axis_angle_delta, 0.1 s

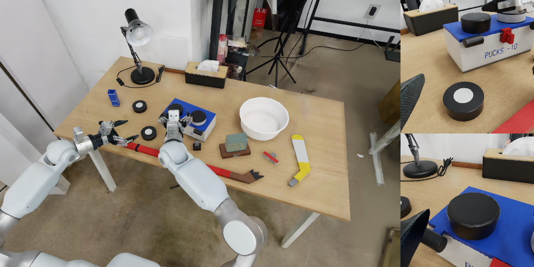R 711 130 152, 91 31 -27, 32 -95 0, 99. L 584 284 129, 78 -58 -22, -59 -80 0, 99. Camera 30 -184 952, 58 17 -79, 28 -96 0

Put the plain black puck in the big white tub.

right position: 0.1 -0.2 0.0; rotation: 0.16 0.27 -0.95 0.1
left position: 0.0 0.0 0.1; rotation: 0.61 -0.79 -0.08 0.2
